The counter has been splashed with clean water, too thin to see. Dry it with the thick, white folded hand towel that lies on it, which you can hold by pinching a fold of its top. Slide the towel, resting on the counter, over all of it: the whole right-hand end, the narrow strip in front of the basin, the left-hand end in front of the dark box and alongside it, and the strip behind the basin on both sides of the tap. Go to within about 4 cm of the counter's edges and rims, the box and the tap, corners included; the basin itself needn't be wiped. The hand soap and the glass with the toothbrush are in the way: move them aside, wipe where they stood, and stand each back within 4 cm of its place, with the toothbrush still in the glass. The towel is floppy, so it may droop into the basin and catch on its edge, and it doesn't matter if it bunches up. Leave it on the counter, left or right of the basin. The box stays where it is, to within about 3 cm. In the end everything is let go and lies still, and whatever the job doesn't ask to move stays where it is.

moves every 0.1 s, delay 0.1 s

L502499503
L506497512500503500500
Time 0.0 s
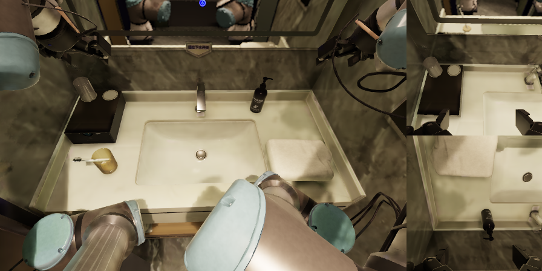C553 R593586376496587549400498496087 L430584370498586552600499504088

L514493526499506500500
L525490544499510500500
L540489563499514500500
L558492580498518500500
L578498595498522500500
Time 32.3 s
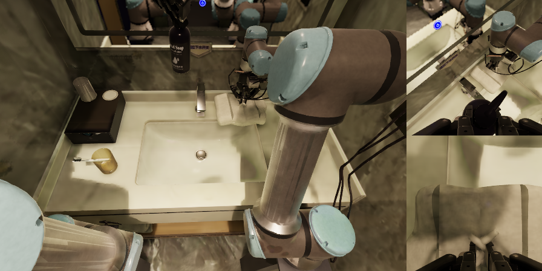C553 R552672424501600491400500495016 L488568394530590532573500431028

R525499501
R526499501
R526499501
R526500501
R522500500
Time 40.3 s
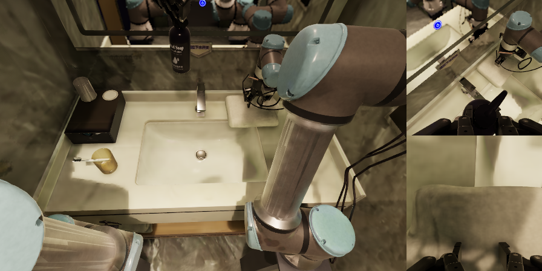C553 R566676424500600500400500493053 L488568394530590532573500431028

R501492501500500500474
R500494500500500500460
R501494501500500500461
R500496500500500500472
R501497500500500500474
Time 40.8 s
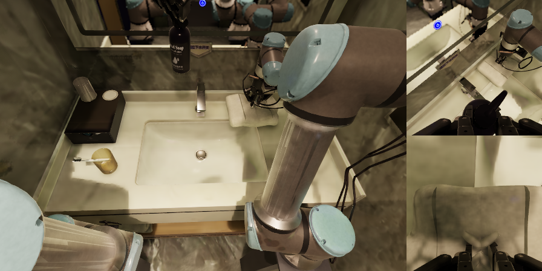C553 R566675424500600500400500493021 L488568394530590532573500431028

R501498500500500500482
R501498501500500500482
R501498501500500500483
hold
hold
hold
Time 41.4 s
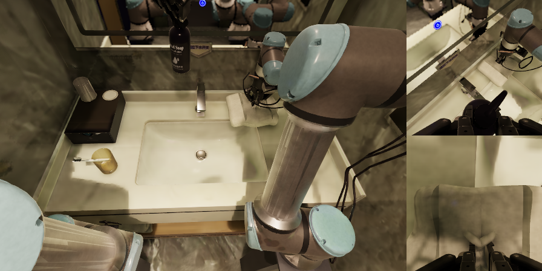C553 R567674423500600499400500493017 L488568394530590532573500431028

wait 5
R493500499
R487500499
R482500499
R478500499
R476500499
R475500499
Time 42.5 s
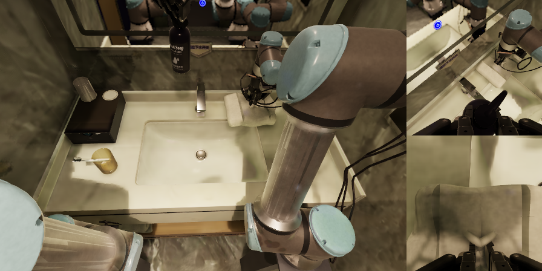C553 R563673424500600500400500493017 L488568394530590532573500431028

R474501498
R474501498500501500490
R479501498
R480501498
R479501499
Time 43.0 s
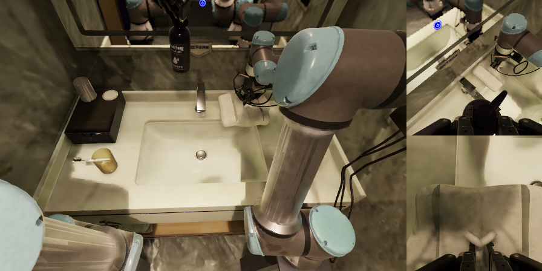C553 R556673423500600500400500493017 L488568394530590532573500431028

R478501499
R476501499
R475501498
R475502498
R474502498
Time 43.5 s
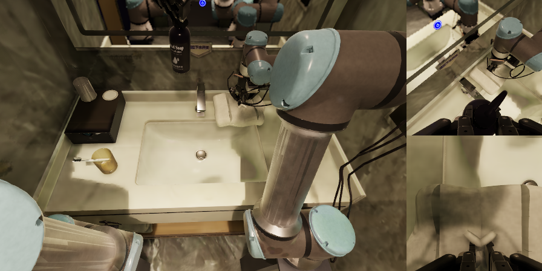C553 R550673423500600500400500494017 L488568394530590532573500431028

R474502498499501500490
R479502499
R486498500494501500490
R491495501490501499490
R501495501490500500490
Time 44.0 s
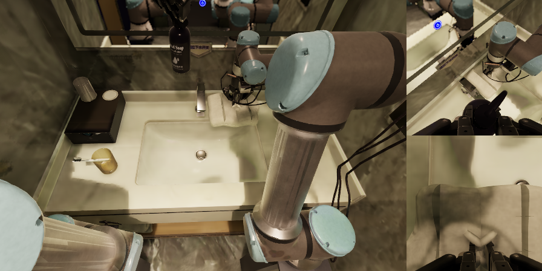C553 R543673423500600499400500494017 L488568394530590532573500431028

R509496501492500500490
R516498501495500500490
R521500501
R523501501
R524501501
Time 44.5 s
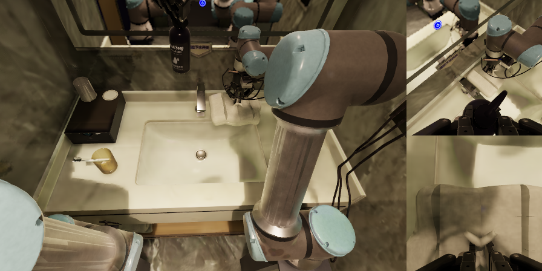C553 R546672424500600492400500495017 L488568394530590532573500431028

R525501500
R521501499
R521501499
R521501500
R523501500
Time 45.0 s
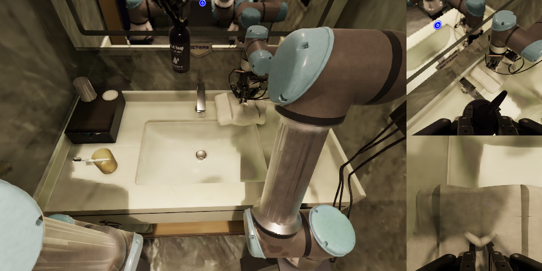C553 R553672424500600491400500495017 L488568394530590532573500431028

R524501500
R525501500
R525501500
R525501500
R521501500
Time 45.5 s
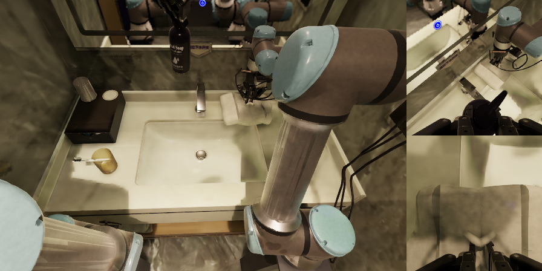C553 R560672424500600491400500495017 L488568394530590532573500431028

R521501500
R521501500
R523501500
R524501500
R525501500
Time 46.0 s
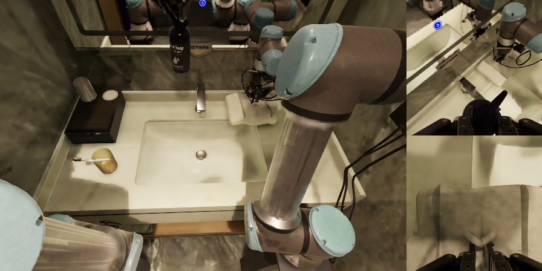C553 R566672425500600491400500495017 L488568394530590532573500431028

R525501499
R525501499
R521501499
R521502499501500500490
R521503499502500500490
